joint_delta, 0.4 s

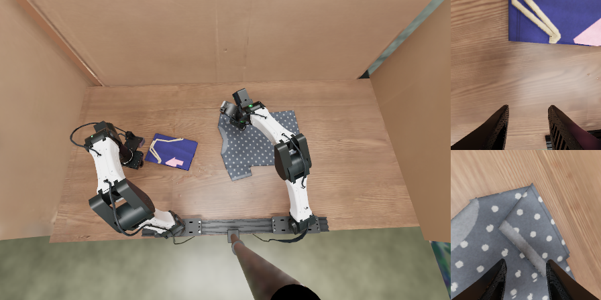R joints 24 133 108 -41 -6 -40, 501 -13 65, 37 25 -89, 86 -45 23, 38. L joints 31 99 80 -72 -1 44, 259 416 135, -1 0 -100, -21 -98 1, 39. Camera 29 39 930, 33 0 -94, -2 -100 -1

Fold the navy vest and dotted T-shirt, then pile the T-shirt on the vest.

R456571646362411232501 L500500500500500500501
